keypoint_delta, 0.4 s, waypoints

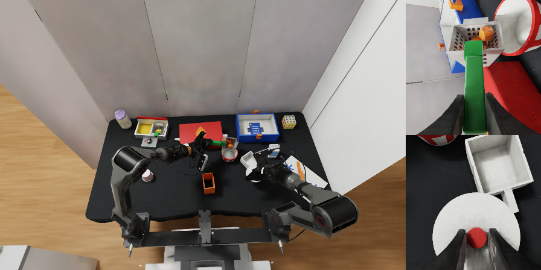R 226 949 412, -14 92 38, 94 0 35, 17. L 10 903 552, 73 44 53, -28 89 -35, 18. Camera 1042, -2 83 55, 100 3 0

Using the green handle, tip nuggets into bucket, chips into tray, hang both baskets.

R500500500516500506484500494 L494508510521468499513499478
